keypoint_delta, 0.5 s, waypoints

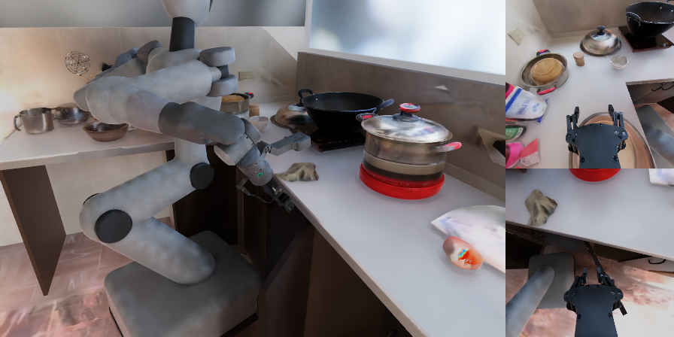R 82 425 704, 44 80 41, 59 8 -80, 25. L -318 309 1616, 76 60 27, 32 2 -95, 70. Camera 501, 0 42 91, 100 0 0

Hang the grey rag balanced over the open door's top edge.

R595474631430516497453507541
